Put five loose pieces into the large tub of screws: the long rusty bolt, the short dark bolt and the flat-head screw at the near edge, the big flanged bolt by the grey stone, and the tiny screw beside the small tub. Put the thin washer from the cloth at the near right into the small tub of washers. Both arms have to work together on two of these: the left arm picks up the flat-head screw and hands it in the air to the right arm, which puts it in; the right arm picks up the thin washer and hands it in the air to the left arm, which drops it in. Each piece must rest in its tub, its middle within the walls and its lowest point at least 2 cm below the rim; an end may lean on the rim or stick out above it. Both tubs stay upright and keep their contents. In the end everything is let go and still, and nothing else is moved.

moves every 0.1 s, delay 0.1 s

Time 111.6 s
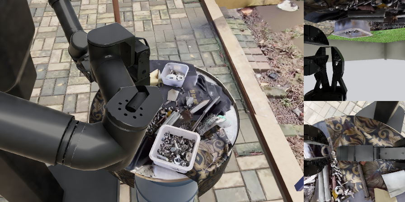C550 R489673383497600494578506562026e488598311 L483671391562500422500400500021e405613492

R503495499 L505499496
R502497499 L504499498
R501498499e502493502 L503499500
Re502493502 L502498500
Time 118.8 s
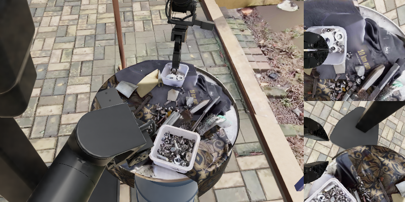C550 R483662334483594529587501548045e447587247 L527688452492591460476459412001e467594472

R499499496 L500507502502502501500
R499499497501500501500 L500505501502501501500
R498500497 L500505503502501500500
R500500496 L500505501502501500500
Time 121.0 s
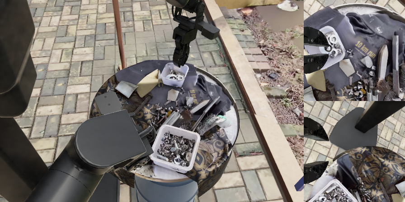C550 R482662332483594530588501548045e445586245 L531682450491598484429482432016e469584473

L508503477505517495500
L508503477505517495500
L507503479505517495500
L506504481505517495500
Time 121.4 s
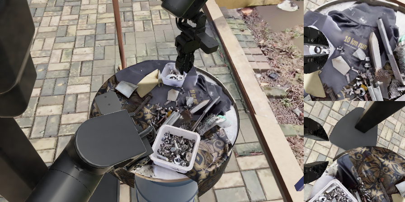C550 R482662332483594530588501548045e445586245 L534683441495600494413493451016e472583469

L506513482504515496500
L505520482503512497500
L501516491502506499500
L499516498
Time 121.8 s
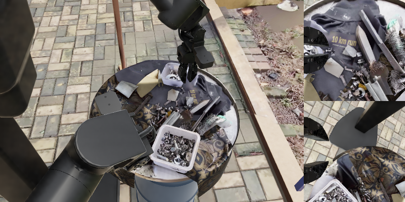C550 R482662332483594530588501548045e445586245 L537688434500600499405500468016e474585465

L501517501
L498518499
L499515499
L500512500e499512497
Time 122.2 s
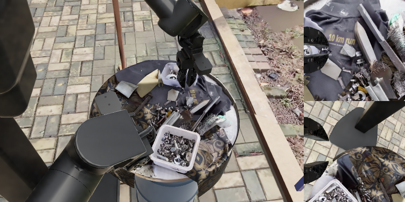C550 R482662332483594530588501548045e445586245 L537694433500600500405500469016e474588464

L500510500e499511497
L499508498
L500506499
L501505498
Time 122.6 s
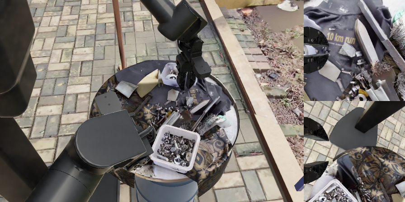C550 R482662332483594530588501548045e445586245 L537697434500600500405500469016e474591463

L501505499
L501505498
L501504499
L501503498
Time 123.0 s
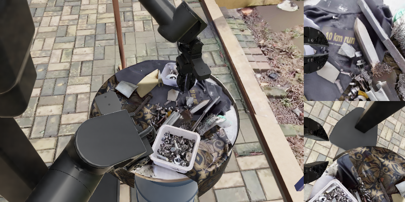C550 R482662332483594530588501548045e445586245 L537699434500600500405500469016e474592462

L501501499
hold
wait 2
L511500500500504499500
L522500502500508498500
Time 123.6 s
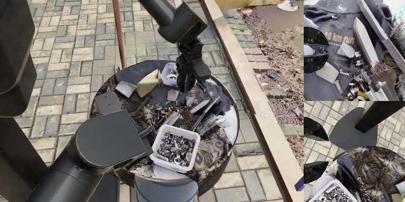C550 R482662332483594530588501548045e445586245 L538700433501600500405500470016e474593461

L528500505501510497500
L528500507502510497500
L523500506501509497500
L513499504501504498500
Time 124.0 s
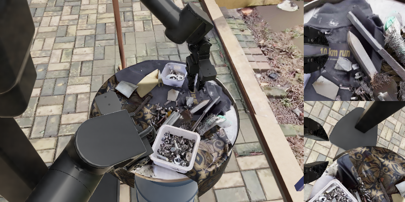C550 R482662332483594530588501548045e445586245 L549700434505600500401505484016e476593457

L510500504501503499500
L511500501501505499500
L510501504501504499500
L508501503500503500500
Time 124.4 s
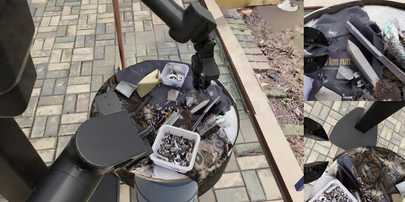C550 R482662332483594530588501548045e445586245 L554699435507600500401507491016e477594454

L506501503500502500500
L505501503501502499500
L504502502
L504501501500502500500
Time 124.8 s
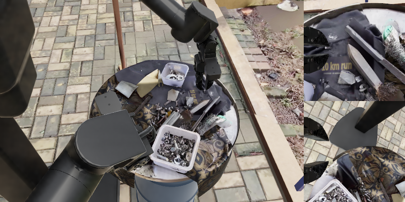C550 R482662332483594530588501548045e445586245 L557699435508600500400508494016e478595452

L504501502500502500500
L504501502501502500500
L502501501
hold
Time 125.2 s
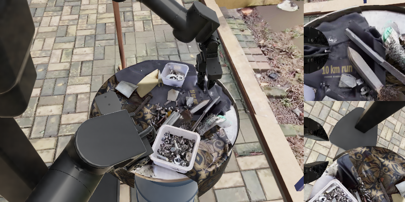C550 R482662332483594530588501548045e445586245 L559699435508600500400508497016e478595450

L499501502
L499501501
L499501501
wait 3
L500503500
L500505500
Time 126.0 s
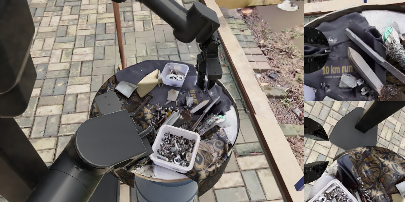C550 R482662332483594530588501548045e445586245 L559700436508600500400508497016e478596449

L499505500
L500505500
L501505500
L500505500500499499500
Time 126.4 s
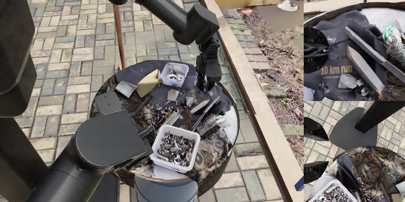C550 R482662332483594530588501548045e445586245 L558702436508600500400508497016e478597448

L500505501
L499505500
L500504500
L501503498
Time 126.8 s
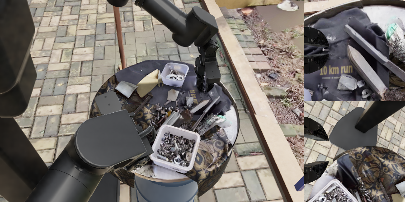C550 R482662332483594530588501548045e445586245 L558704436509600501400509497016e478598448

L501503499
L501503499
L501503499
L500500500
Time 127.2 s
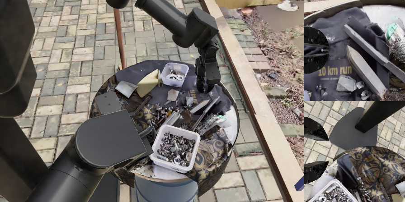C550 R482662332483594530588501548045e445586245 L559705436509600501400509497016e478599446

L500500500
hold
hold
hold
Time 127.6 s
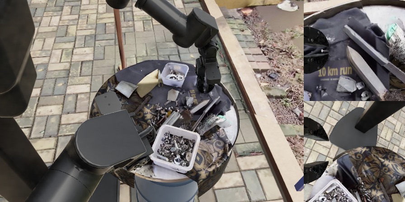C550 R482662332483594530588501548045e445586245 L559705436509600501400509497016e478599446

hold
L500501500500500500483
L500501500500500500483
L500500499500500500490
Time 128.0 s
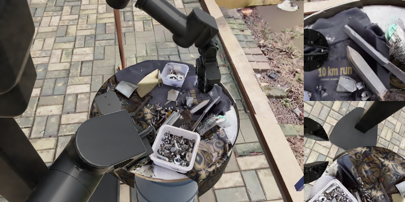C550 R482662332483594530588501548045e445586245 L559705436509600501400509497008e478599446

L500500499500500500495
L500500500500500500495
L500500500500500500495
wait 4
L500486500499493500495
L500471500498487501495
L503459495497484501495
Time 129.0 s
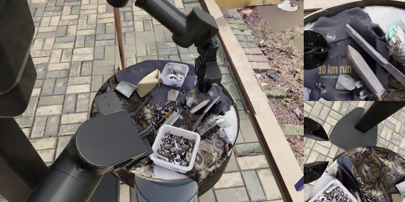C550 R482662332483594530588501548045e445586245 L558702436508600501401508489005e478598448

L502456491497482500495
L497467483497481500495
L495476478497482501495
L491488470497482502495
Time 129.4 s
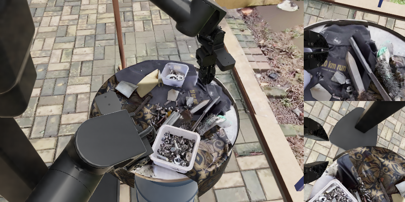C550 R482662332483594530588501548045e445586245 L556689432506600499407505462005e480590450

L491492466497482501495
L487497464497483501495e501511484
L487498466497483501495e501514483
L489499471496489501495
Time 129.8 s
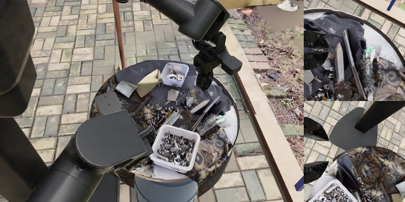C550 R482662332483594530588501548045e445586245 L552686420505600498421503439005e481592443

L490498472496489501495
L489499471497485502495
L490499471497489502495
L490499473497488501495
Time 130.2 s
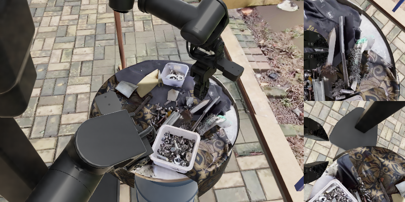C550 R482662332483594530588501548045e445586245 L547686408504600495433499426005e481596437

L488499471497484501495
L488500471495488502495e501499486
L491498475497488502495
L491497473498484502495
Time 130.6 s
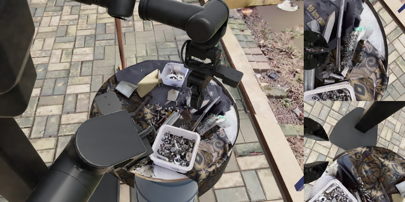C550 R482662332483594530588501548045e445586245 L543686398505600493447497415005e481598431

L489498472496488502495
L488501475496487502495
L487500470497484502495
L487501470495488503495
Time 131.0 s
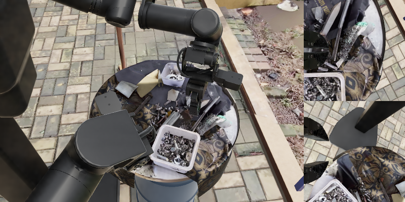C550 R482662332483594530588501548045e445586245 L540684388505600492465495407005e479603426

L487502475498488502495
L488500472498484501495
L488502476497489502495
L488501475497489502495
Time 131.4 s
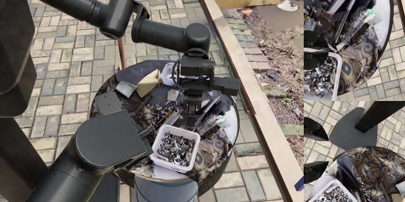C550 R482662332483594530588501548045e445586245 L535684376505599489484490402005e475612425

L489498471498485501495
L488502476498490501495
L488502476499490501495
L488499471499485501495
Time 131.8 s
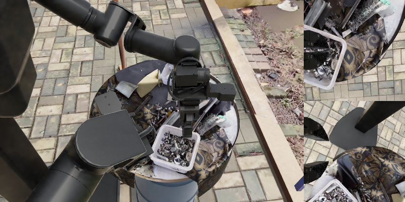C550 R482662332483594530588501548045e445586245 L531684366505599487502487401005e470619425

L488500476498490501495
L490504481498489501495
L493506482498484501495e493508501
L493505487499491501495
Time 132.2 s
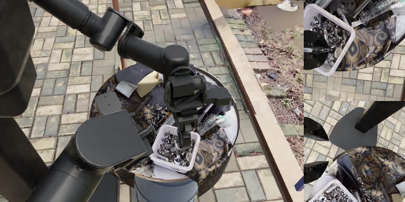C550 R482662332483594530588501548045e445586245 L527684356506599485523484404005e467623424

L496510496500495500495
L499513498500494500495
L497514497499494501495e501499506
L498511497499495501495e505495508
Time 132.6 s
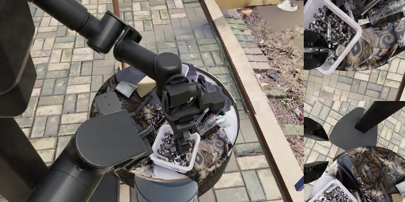C550 R482662332483594530588501548045e445586245 L525689352506598484533483407005e465626424

L502509503501497499495
L501506500500498499495
L500505500500497500495
L500506500e507493506
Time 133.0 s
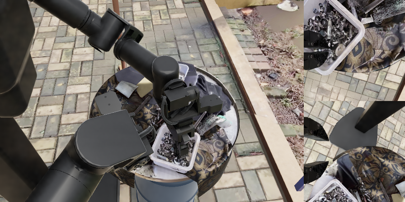C550 R482662332483594530588501548045e445586245 L525692352507598484538482409005e465625426

L500505499500498500495e509490507
L503504504
L501503501501499499515
L501502501500499500515
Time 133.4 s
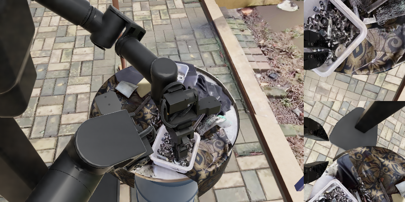C550 R482662332483594530588501548045e445586245 L525694352507598484541482410006e467623427

L501501501500500500512e507492505
L501501501500500500505e507491505
L504499504
L501499501
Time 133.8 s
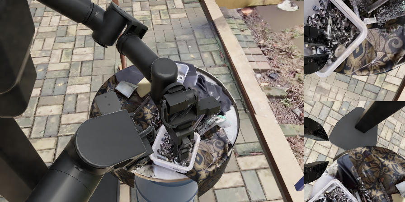C550 R482662332483594530588501548045e445586245 L525695351507598484541482411019e468621428

hold
hold
hold
hold
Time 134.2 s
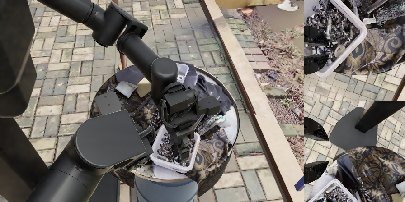C550 R482662332483594530588501548045e445586245 L525694352507598484541482411019e468621428

hold
hold
L499486503501498500500
L498472507502495501500
L493474515501493501509
